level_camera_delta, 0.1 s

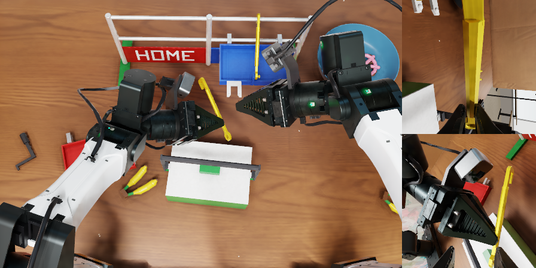R 78 649 286, -86 49 14, 47 67 58, 30. L 27 725 279, 91 38 16, 40 -91 -11, 7. Camera 901, -1 94 33, 100 1 0

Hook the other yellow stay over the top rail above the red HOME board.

R500499500501499501501 L502477488520513492493
